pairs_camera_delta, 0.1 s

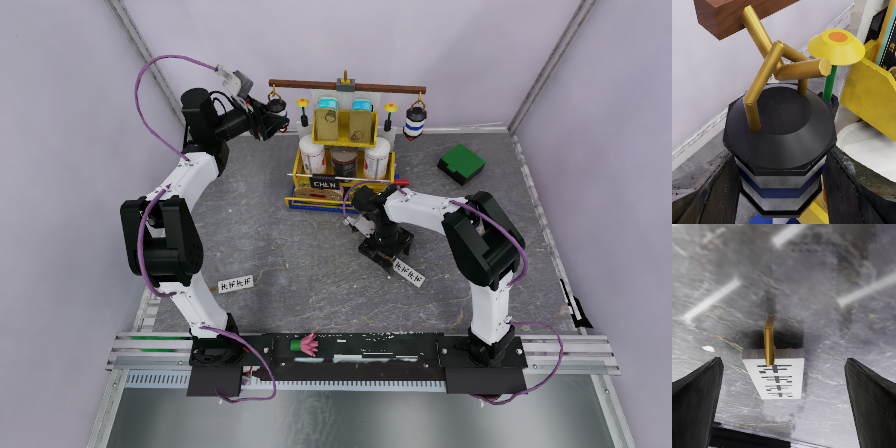R 171 103 895, 14 55 83, 63 -69 35, 69. L -146 -277 805, 78 -54 30, 62 66 -43, 42. Camera 857, -3 -49 -87

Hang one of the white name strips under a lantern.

R: position x=+4 y=+11 z=+2 rotation rx=-2.2 ry=+0.8 rz=-1.6 grip=+1 | L: grip=-42
